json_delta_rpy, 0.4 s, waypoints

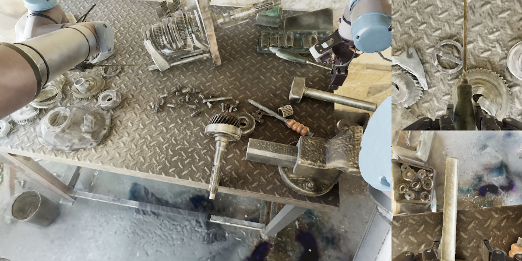R 717 -217 116, -4 -5 -100, -99 11 3, 56. L 679 629 98, 18 17 -97, -90 -38 -23, 31. Camera 78 30 781, 50 17 -85, 21 -98 -7

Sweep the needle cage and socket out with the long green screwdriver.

{"right": {"position": {"x": -37.3, "y": -20.5, "z": 70.3}, "rotation": {"roll": 0.0, "pitch": 0.2, "yaw": -0.1}}, "left": {"position": {"x": 52.6, "y": 6.6, "z": -18.4}, "rotation": {"roll": -0.2, "pitch": -0.1, "yaw": -5.0}, "grip": 0.00}}
